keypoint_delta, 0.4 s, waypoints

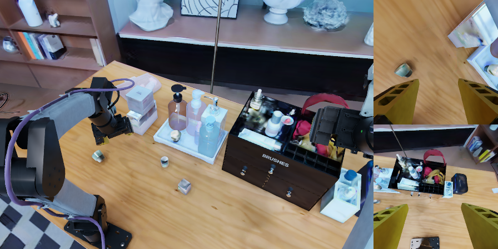R 304 314 272, 32 71 62, 92 -7 -39, 93. L -241 602 519, 7 95 30, 93 -17 32, 67. Camera 705, 0 72 69, 100 0 0

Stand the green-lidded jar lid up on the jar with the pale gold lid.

R499500500498501501506499497 L397495517525504461569503380
